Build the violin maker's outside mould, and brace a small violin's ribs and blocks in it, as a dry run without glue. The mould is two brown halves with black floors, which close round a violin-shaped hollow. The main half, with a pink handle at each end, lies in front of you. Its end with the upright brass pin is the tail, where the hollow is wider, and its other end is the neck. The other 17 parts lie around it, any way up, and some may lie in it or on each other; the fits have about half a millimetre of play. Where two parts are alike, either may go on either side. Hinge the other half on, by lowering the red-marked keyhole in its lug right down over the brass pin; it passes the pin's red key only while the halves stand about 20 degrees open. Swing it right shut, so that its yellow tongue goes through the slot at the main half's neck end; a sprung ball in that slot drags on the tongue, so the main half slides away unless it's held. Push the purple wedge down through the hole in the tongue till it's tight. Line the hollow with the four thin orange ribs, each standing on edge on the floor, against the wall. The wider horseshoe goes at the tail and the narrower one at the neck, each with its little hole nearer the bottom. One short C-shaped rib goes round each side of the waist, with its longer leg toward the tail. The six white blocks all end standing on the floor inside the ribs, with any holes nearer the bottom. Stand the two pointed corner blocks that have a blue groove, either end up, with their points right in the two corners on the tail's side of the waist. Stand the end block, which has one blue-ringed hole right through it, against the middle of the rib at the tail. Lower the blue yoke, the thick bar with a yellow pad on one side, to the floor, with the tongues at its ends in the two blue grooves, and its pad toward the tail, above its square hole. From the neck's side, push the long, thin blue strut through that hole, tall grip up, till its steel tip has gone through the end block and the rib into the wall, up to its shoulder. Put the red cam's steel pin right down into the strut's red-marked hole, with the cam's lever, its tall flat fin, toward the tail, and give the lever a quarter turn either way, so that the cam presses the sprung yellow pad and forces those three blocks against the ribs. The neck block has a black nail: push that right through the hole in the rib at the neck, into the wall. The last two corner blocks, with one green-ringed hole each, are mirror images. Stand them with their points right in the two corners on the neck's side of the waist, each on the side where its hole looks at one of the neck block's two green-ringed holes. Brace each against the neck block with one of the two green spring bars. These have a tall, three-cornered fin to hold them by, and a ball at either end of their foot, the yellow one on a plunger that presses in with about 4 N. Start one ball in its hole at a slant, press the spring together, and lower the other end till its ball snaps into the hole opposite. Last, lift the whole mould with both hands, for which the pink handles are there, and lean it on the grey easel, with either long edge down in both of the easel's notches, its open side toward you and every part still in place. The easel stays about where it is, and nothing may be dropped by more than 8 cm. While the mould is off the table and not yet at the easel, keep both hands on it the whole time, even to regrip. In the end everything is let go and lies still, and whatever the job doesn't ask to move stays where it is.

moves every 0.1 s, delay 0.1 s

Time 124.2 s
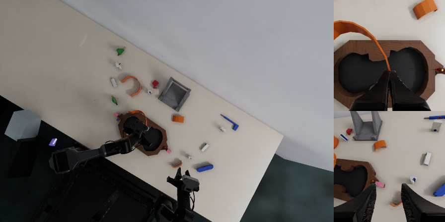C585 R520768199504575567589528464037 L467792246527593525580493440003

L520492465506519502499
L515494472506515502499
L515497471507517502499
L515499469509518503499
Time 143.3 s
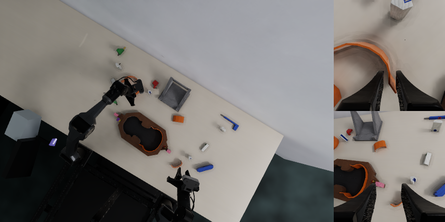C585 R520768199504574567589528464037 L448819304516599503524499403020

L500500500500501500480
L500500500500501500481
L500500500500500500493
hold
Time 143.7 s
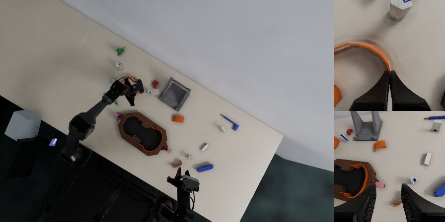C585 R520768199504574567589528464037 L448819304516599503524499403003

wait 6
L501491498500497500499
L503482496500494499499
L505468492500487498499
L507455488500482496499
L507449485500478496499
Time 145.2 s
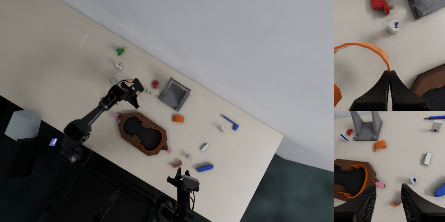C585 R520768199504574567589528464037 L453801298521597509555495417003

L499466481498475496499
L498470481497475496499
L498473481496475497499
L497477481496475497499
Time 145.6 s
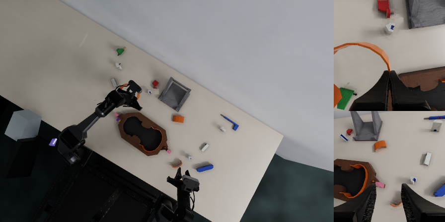C585 R520768199504574567589528464037 L455791292524596512575489435003

L497481481495475497499
L496485481495475497499
L496488481495475498499
L496492482495475499498
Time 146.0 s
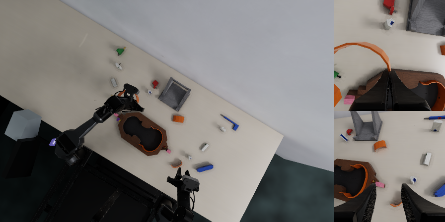C585 R520768199504574567589528464037 L455786286525596514589483459003

L497495483494475499499
L497500483494475500499
L496503483493475501499
L496507484493475502499
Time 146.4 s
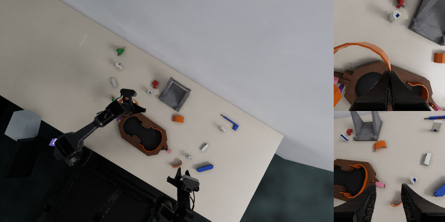C585 R520768199504574567589528464037 L456786280523596513597479486003

L495510484493475502499
L495514484494476503498
L495518484494476504499
L496520486494476505498
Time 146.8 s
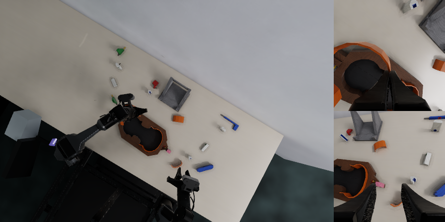C585 R520768199504574567589528464037 L456790273518598510597481514003

L496524487494475505499
L496526488495477506498
L495524489496480506499
L496520492498484505499
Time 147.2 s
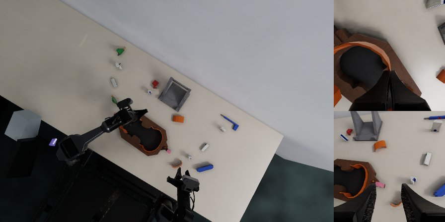C585 R520768199504574567589528464037 L455798268510599507591488540003

L496513496500489504498
L496511499500492503499
L497510500501494503499
L497510500501495503499
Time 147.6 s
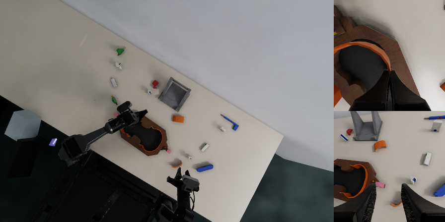C585 R520768199504574567589528464037 L455802265506600505585492552003

L497510499501496503498
L496510500500496503499
L496510500500496502499
L496509500501496502499
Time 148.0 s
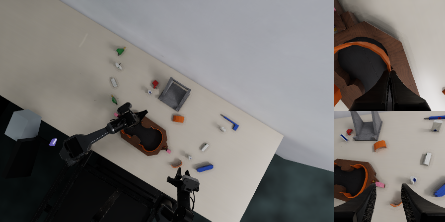C585 R520768199504574567589528464037 L455805264504600505583494556003

L497506501501497502498
L498503501
L497501502
L497500503
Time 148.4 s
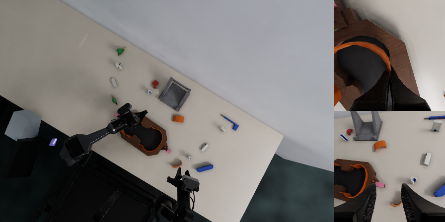C585 R520768199504574567589528464037 L454807264504600504581495558003

L497500503
L497500503
L497500503
L497500503
L497500503
L498500502
L498500501
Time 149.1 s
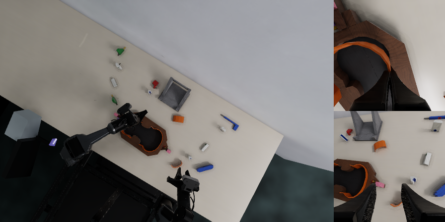C585 R520768199504574567589528464037 L454807264503600505581494558003

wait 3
L499503501
L499506502500499501498
L499508503
L500508503
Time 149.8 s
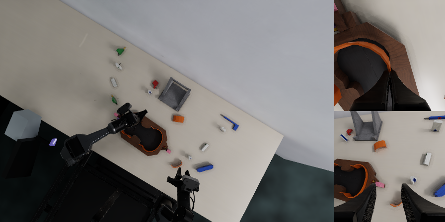C585 R520768199504574567589528464037 L454808264502600506581495558003

L500507502
L500506502
L500505502
L500504502
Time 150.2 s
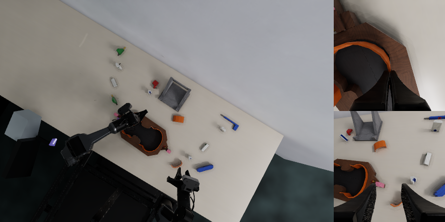C585 R520768199504574567589528464037 L454810265502600506581495559003

L499503502
L499501502
L498501503
L497500504
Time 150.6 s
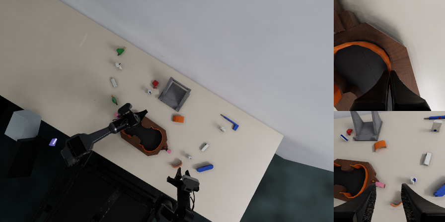C585 R520768199504574567589528464037 L454811265501600505581496559003

L496500504
L496500504
L497500503
L497501502501500501499
L498502502502500502499
L498503501502500503499
L499503502503500505499
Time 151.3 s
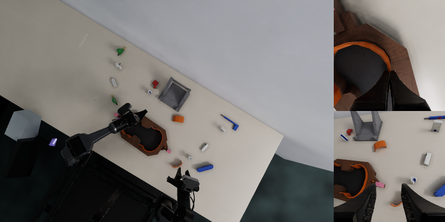C585 R520768199504574567589528464037 L453811265501600506580495560003

L499504501503501505499
L501505502504501506499
L501503500503500506499
L501501501503500505499
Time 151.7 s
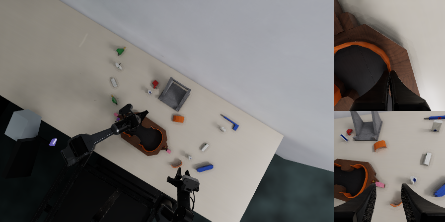C585 R520768199504574567589528464037 L454813265497599510581497559003

L501500500503500505499
L501500500503500504499
L502500499502500503499
L502500500
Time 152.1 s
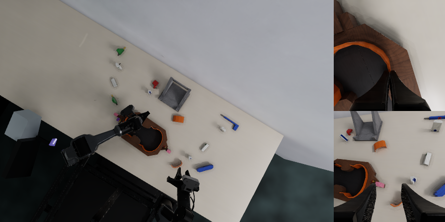C585 R520768199504574567589528464037 L454814265492599513581499558003

L501500500
L501503500
L501505500
L501504500
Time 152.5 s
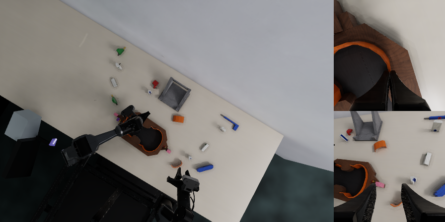C585 R520768199504574567589528464037 L454815265491599514581499559003

L501506500
L501507501
L501508500
L500507500
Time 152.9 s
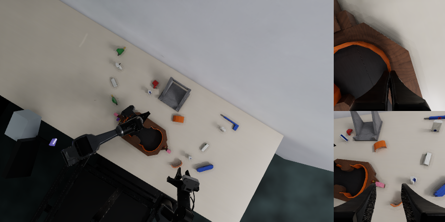C585 R520768199504574567589528464037 L454816265491599513581500559003

L500507500
L500504500
L500503500
hold
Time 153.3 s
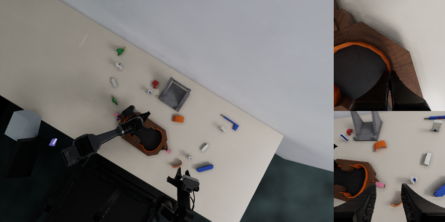C585 R520768199504574567589528464037 L454818265491599513581500559003

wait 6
L500500500
L501498501
L501499501
L500499501
L501499500500500500519
L500499501500500500519
L501498501500500500513
L501498501
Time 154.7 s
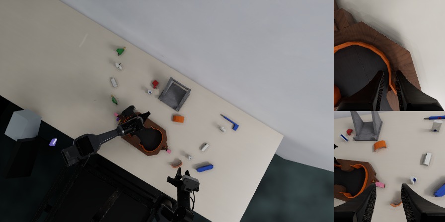C585 R520768199504574567589528464037 L454818264490599513581500559019

L500497501
L501497501
L501495500
L502492499
L502488499
L503483499
L504477499501500498500
L504471498
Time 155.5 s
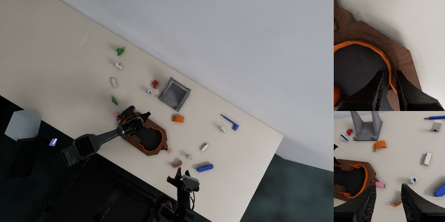C585 R520768199504574567589528464037 L454818264490599513581500558020

L504471498501500497500
L503474498501501497500
L504472498502502495500
L506468497502504494500
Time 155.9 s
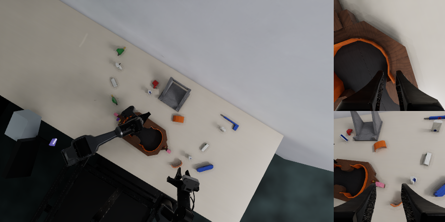C585 R520768199504574567589528464037 L455812264493599515581497558020

L511465496501510492500
L516465494500516491500
L519470494499521491500
L523474495498523490500
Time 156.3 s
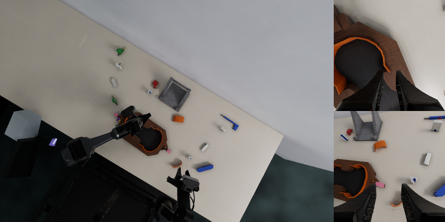C585 R520768199504574567589528464037 L458805263500599517587492549020

L524479495498524491529
L525482496499524490529
L525484497500524490516
L525486498500524491500
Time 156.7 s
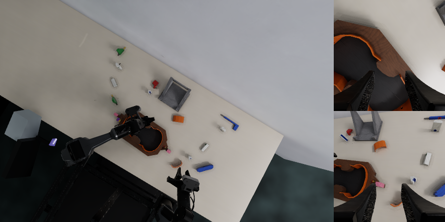C585 R520768199504574567589528464037 L464802261510599512596487525047

L526486499501524491500
L526488499501524491500
L525492499501524491500
L525493499501524491500
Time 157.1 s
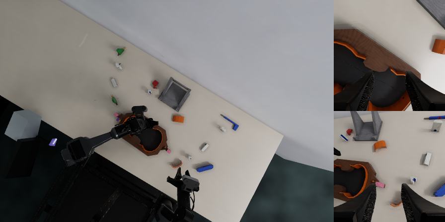C585 R520768199504574567589528464037 L471801260520598508598480500048

L525493500502523491500
L526493501503523491500
L526493501504523490500
L526493502504524490500
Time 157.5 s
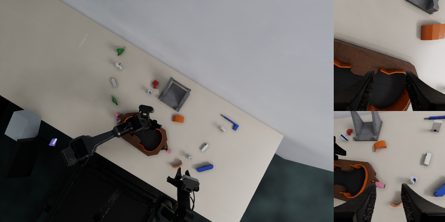C585 R520768199504574567589528464037 L477802259527596503593474475048

L526493502505523489500
L526493503505523489500
L526493503506523489500
L526493504507523489500
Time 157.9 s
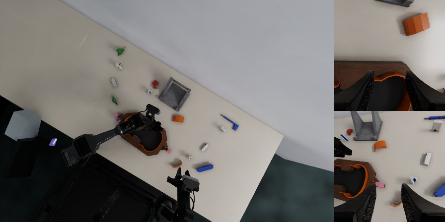C585 R520768199504574567589528464037 L484803258535594498581469451048

L526493504508522489500
L526493505508522488500
L525493505508522488500
L525493506509522488500
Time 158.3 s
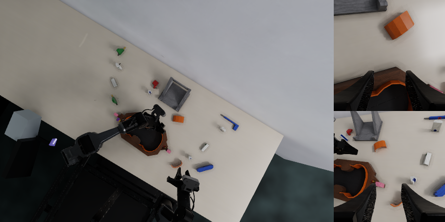C585 R520768199504574567589528464037 L490805259541591495564467430048

L525493507510521488500
L525494507510521488500
L525494508511520487500
L525495508511520487500
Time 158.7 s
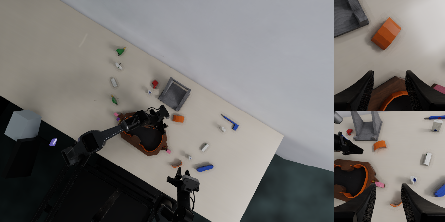C585 R520768199504574567589528464037 L496808259548587492542469415048

L524495509512519487500
L524495510512519487500
L523495511513519487500
L523495512514518487500
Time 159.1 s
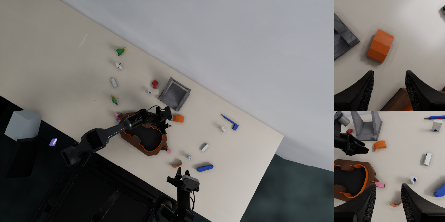C585 R520768199504574567589528464037 L502811261554583490518476405048

L522495512514517487500
L520495511513515488500
L518493510511512490500
L515492509509509491500
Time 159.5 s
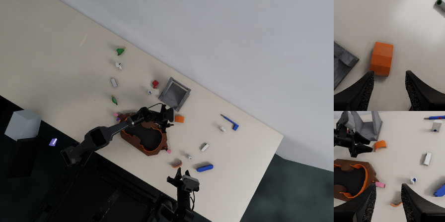C585 R520768199504574567589528464037 L507814263560579489498488401048

L514491508507507492500
L513491508506506493500
L512491508506505493500
L512491508506505493500
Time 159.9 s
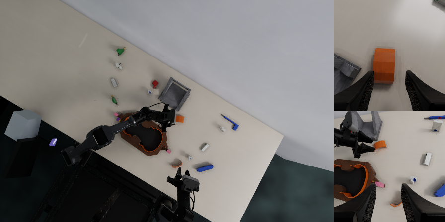C585 R520768199504574567589528464037 L510816264562577489488495401048

L510490508505504493500
L509488507503502494500
L507486506501501495500
L506485505500500496500
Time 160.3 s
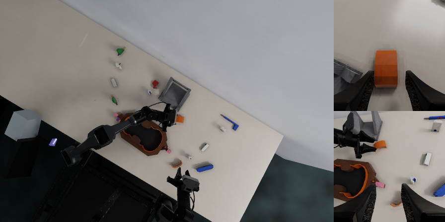C585 R520768199504574567589528464037 L511818265564576489484500401048

L506485505500500496500
L505486504500500496500
L504487503500500497500
L504488503500500497500
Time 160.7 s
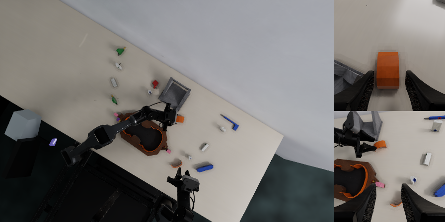C585 R520768199504574567589528464037 L512817265564576490484500401048

L504487503500500497500
L504487503500500497500
L504488503500500497500
L504488503500500497500
L504487503500500497500
L504487503500500497500
L504488503500500497500
L504488503500500497500
L504487503500500497500
L504488503500500497500
L504487503500500497500
L504488503500500497500
L504487503500500497500
L504487503500500497500
L504488503500500497500
L504487503500500497500
L504487503500500497500
L504487503500500497500
L504487503500500497500
L504487503500500497500
L503489502
L502492501
L501495499
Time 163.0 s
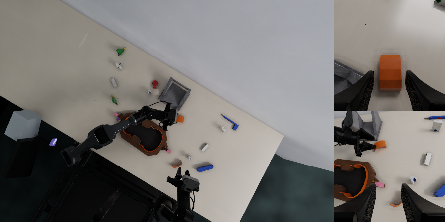C585 R520768199504574567589528464037 L513816266566575490484501401048

L501495499
L500496499
L500496498
L500497498
L500497498
L500497498
L500497498
L500497498
L500497499
L500497499
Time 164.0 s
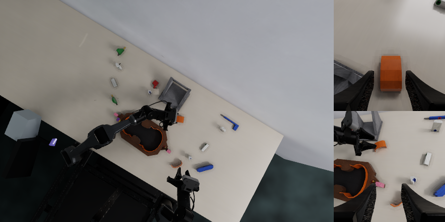C585 R520768199504574567589528464037 L513815266566574490485501401048

L500497499
L500497500
L500497500
L500497500
L500497500
L500497500
L500497500
L500498500
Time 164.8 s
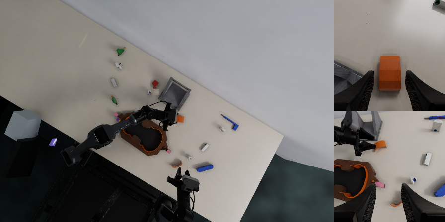C585 R520768199504574567589528464037 L513815266566574490484500401048

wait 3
L505505498
L510510495
L510510495
L511515495
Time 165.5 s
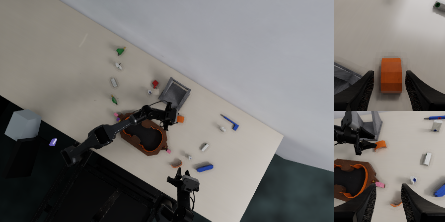C585 R520768199504574567589528464037 L514814266567574490484501401048

L511516496
L510515497
L508514498
L507513498
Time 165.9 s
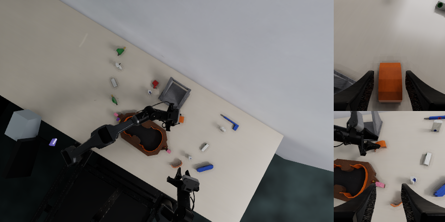C585 R520768199504574567589528464037 L517817265567573490484501401048

L507513497
L505512496
L504512496
L505512496
